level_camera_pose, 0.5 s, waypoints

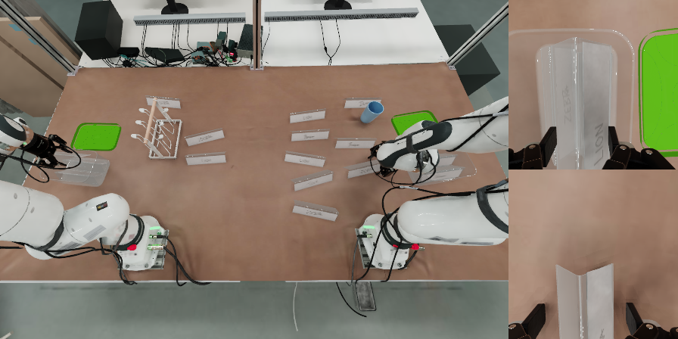R 592 929 365, 0 100 0, 22 0 -98, 88. L -866 815 363, 3 100 -1, 10 1 99, 60. Camera 936, -1 94 35, 100 1 0
R648732341500600500522500402088 L283704341503600499510501599060

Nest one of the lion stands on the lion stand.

R648732341499600499522500402089 L283711342501600500510500599020
